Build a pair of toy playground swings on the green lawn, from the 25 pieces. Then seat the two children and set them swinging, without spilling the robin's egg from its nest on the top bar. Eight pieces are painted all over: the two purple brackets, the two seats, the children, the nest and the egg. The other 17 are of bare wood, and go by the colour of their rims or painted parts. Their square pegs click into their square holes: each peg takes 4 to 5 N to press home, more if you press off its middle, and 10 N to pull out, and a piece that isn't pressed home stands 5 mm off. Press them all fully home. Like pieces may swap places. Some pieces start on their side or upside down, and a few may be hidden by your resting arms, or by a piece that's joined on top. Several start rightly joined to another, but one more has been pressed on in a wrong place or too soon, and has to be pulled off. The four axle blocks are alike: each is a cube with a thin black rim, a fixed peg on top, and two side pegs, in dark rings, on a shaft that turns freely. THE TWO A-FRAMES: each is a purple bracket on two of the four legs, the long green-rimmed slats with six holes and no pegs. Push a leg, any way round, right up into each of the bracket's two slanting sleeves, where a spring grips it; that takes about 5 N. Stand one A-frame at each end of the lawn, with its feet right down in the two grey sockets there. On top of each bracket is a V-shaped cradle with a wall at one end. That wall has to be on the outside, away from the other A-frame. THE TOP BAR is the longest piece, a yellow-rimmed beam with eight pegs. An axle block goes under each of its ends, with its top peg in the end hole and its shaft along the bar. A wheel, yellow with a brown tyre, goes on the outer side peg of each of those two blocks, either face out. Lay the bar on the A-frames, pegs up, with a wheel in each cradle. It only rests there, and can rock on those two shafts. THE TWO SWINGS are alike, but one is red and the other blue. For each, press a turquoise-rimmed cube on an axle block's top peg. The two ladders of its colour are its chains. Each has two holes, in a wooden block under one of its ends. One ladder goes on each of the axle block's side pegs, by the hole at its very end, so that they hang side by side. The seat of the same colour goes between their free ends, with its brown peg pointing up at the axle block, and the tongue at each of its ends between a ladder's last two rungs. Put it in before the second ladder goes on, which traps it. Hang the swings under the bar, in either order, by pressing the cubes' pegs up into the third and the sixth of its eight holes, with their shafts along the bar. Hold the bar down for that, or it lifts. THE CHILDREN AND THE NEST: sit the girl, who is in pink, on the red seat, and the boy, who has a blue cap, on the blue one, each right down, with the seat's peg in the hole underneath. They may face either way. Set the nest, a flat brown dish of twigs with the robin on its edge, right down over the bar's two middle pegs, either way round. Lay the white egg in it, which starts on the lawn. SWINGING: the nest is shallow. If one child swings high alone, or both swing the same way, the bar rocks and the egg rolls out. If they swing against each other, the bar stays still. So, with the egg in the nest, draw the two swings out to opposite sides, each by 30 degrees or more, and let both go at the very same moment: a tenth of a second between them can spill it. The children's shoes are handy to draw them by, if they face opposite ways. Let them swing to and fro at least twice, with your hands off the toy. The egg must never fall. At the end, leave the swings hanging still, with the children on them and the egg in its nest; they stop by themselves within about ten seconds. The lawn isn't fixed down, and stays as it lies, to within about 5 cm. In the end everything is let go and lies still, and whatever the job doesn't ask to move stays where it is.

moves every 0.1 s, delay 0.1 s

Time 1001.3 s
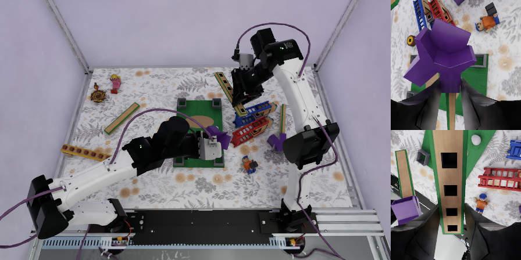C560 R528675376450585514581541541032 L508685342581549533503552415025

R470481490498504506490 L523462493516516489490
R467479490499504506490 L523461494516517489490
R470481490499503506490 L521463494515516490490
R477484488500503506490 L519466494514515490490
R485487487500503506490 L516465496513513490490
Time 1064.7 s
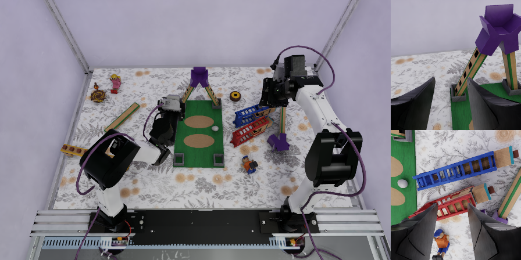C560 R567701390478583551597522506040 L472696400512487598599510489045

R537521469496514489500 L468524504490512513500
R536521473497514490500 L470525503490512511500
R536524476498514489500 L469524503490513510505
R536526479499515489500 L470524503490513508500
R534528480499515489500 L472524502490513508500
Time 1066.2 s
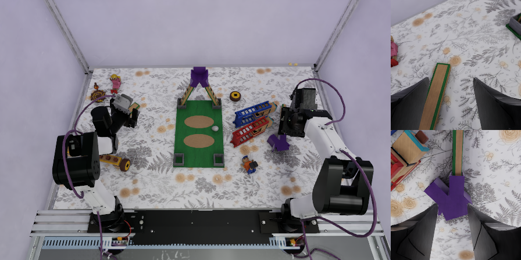C560 R585716370507587548598502482040 L426718402538523590588520457061

R507506502499504499500 L481516502492514494500
R507506502499504499500 L486515501493513493500
R506506502499504499500 L489513501494511494500
R506506502499504499500 L491511501495509494500
R506506502499504499500 L492509501496508495500
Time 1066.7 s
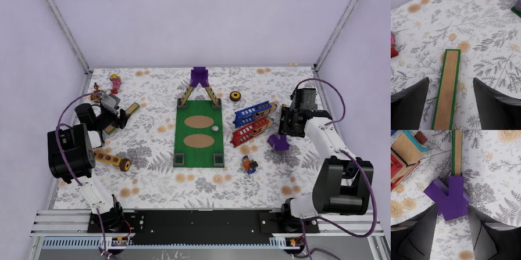C560 R585716370508587548598502482040 L419722402548527584584513448061

R506506502499504499500 L492507502496507495500
R506506502499504499500 L491506502496507494500
R506506502499503499500 L491506502496507493500
R505506501 L491507501496507491500
R503505500 L493508500496506492500
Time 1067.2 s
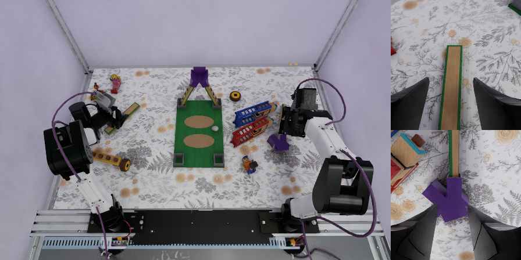C560 R586716371509587549598501479040 L416723403554527580582508443061

R501505500 L496506500496505493500
R501505500 L498503501497504495500
R501505500 L499501502498503496500
R500505499 L498502502498502496500
R500505500 L498503502498502497500
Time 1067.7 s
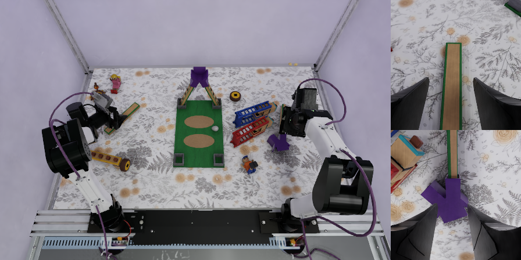C560 R587716371510587549598501479040 L415724402556526578580505441061

R501505500 L497503502498502497500
R500505499 L497503502498502497500
R500505499 L498502502498502497500
R500505499 L497502502498502497500
R500505499 L497502502498502497500
R500505499 L497502502499502497500
R500505499 L497501503499502497500
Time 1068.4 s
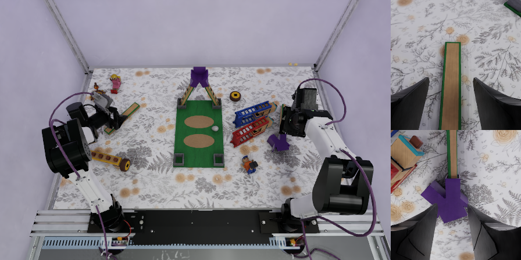C560 R587716371510587548598501479040 L415724402557527578580504440061

R500504500 L497501503499502497500
R500502500 L497501503499502497500
L497501503499502497500
L497502503499502497500
L497502502499501497500
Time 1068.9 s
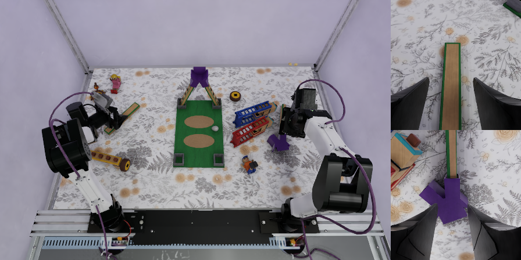C560 R587717370510588547598501479040 L415724403558526577580504439061

L498502500
hold
hold
hold
L499501500
L499501500
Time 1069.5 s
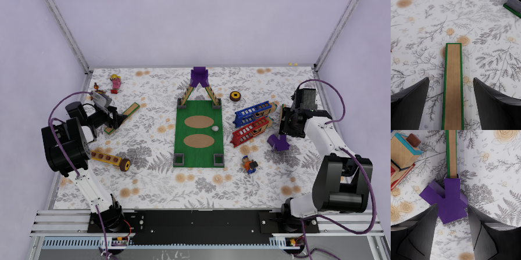C560 R587717370510588547598501479040 L415724403558525577579503439061

hold
hold
hold
hold
hold
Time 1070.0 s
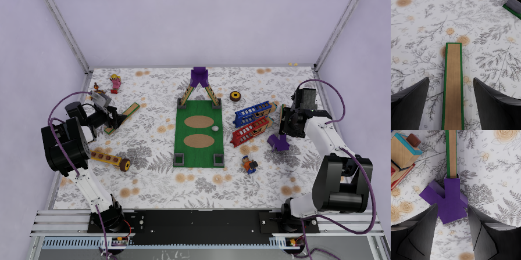C560 R587717370510588547598501479040 L415725403559525577579502439061

hold
R499507503 L505505504
R499513505501499499500 L511510508500501500500
R500521507 L515514513
R501525506501500499500 L515514516
R503523507 L514510517503500502500
R502516507 L509504515504499503500
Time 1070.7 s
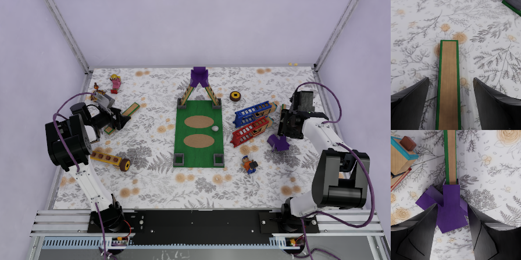C560 R587724372510588547598500478040 L419731405561526575578497437061

R502512507 L505502514504498503500
R501510506 L504501513504497503500
R501512504 L504502513503497503500
R501513502 L505504512503498503500
R500511501 L504503511503498503500
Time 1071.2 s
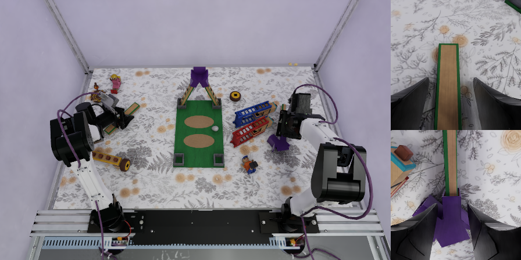C560 R587727374511587549598500478040 L420733408561526575578498437061

R500510501 L503502510503498503500
R501509501 L504503509502498503500
R500508500 L503502508501498502500
R500507498 L503502506501498502500
R500505498 L503502504501498502500
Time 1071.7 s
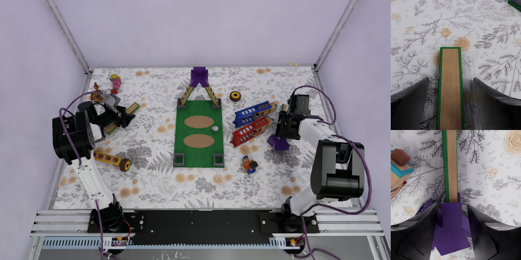C560 R588729375511586549598500478040 L421733410561525575578500437061

R500504497 L502502504501498502500
R500504497 L502502504501498502500
R500504497 L502502503501498502500
R500504497 L503502503500498502500
R500504497 L503502503
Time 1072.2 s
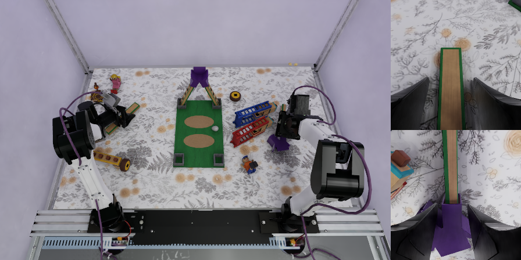C560 R588729376511586549598500478040 L421734410561525575578500437061

R500504497 L502502503500498502500
R500504497 L502502503500498502500
R500504497 L502502503500498502500
R500503497 L502502503500498502500
R500503497 L502502503
R500502497 L502502503
R499502497 L502502502
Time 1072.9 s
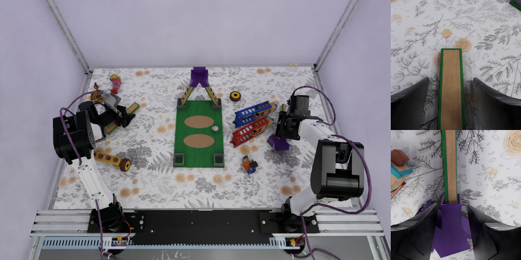C560 R588730375511586550598500478040 L421734411560525576578501438061

R499502497 L501502501
R499502497 L500502500
R499502497 L500502500
R500502497 L500502499
R499502497 L500502499
R499502498 L500502499
R499502498 L500502500
R499501498 L500502499
R499501498 L500502499
R499501498 L500502499
R499501498 L500502499
R499501498 L500502500
R499501498 L500502499
R499501498 L500502499
R500501498 L500502499
R500501498 L500502499
R499501498 L500502499
R499501498 L500502499
R499501498 L501502499
R500501498 L501502499
R500501498 L501502499
R499501498 L501502499
R499501498 L501502498
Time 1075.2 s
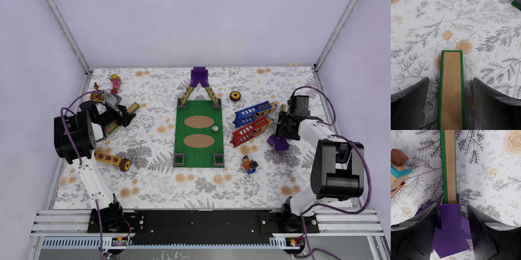C560 R588730375511586549598500478040 L421734411559525577579501439061

R499501498 L500502498
R500501498 L501502498
R500501498 L501502498
R500501498 L501502498
R500501498 L501502498
R499501498 L501502498
R499501498 L501502498
R498501499499500501460 L500502498500500500460
R497501499499499501460 L500502498500500500460
R497500500500499501475 L500502499500500500460
R497500500500499501475 L499502498500500500470
R498500500500500501475 L498502498500500500470
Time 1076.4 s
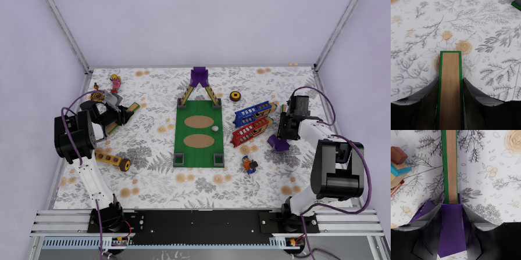C560 R588730375511587549598500478025 L422734411559525577579501439031

L498502498500500500470
L499502498
R498500500 L499502498
R498500500 L499502498
L498502498
L498502498
L499502498
L499502498
L498502498
L499502498
L498502498
L498502498
L499502498
L499502498
L499502498
L499502498
L499502498
L499502498
L499502498
L500502498
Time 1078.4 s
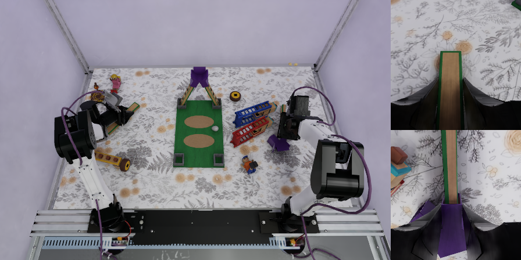C560 R588730375511587549598500478025 L422734411559525577579502439031

L500502498
L501502499
R499493500 L501494499
R498486500 L501487499
R498473500 L500473498500501500490
R499461500 L499460497501502500490
R497442503502498500490 L509450491508509502490
